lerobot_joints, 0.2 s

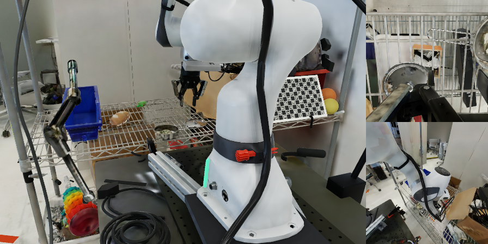R joints 1 26 -7 -124 14 147 -22, 552 -40 117, -4 9 -100, -8 99 9, 51. Camera -478 254 467, 90 -24 -37, -26 -97 -1
{"j1.pos": 1.4, "j2.pos": 25.9, "j3.pos": -6.7, "j4.pos": -123.7, "j5.pos": 14.0, "j6.pos": 147.0, "j7.pos": -21.6, "grip.pos": 57}

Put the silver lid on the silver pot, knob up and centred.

{"j1.pos": 0.8, "j2.pos": 33.7, "j3.pos": -7.9, "j4.pos": -116.1, "j5.pos": 12.1, "j6.pos": 148.7, "j7.pos": -22.3, "grip.pos": 48}
